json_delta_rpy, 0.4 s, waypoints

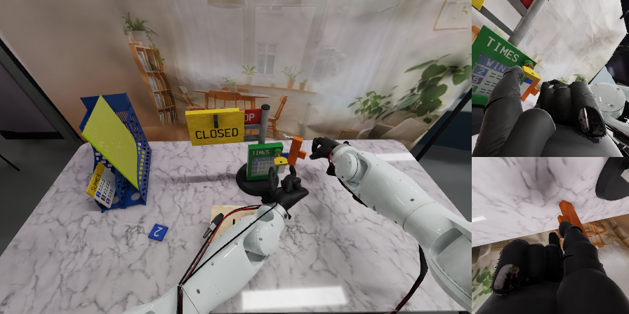R 658 -319 112, 42 66 -63, -84 55 1, 20, tips 20 -123 195, 20 -153 194, -3 -121 122, 12 -123 89, 27 -118 103. L 514 -165 202, 98 15 13, 15 -99 -3, 52, tips -27 102 221, -27 164 204, -22 118 121, -8 119 114, 8 117 107. Camera 90 -12 704, 68 0 -73, 0 -100 0

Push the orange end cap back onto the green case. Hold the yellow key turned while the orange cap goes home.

{"right": {"position": {"x": 8.6, "y": 3.6, "z": -7.7}, "rotation": {"roll": -0.4, "pitch": -0.4, "yaw": -1.6}, "grip": 0.33, "thumb": {"thumb_x": -2.2, "thumb_y": 3.0, "thumb_z": 1.9}, "index": {"index_x": -1.1, "index_y": -2.9, "index_z": 1.8}}, "left": {"position": {"x": 0.1, "y": 0.1, "z": -0.1}, "rotation": {"roll": 0.0, "pitch": 0.1, "yaw": 0.0}, "grip": 0.59, "thumb": {"thumb_x": 0.5, "thumb_y": 0.3, "thumb_z": -0.1}, "index": {"index_x": 0.6, "index_y": -0.7, "index_z": -0.2}, "middle": {"middle_x": -0.1, "middle_y": 0.0, "middle_z": 0.0}}}
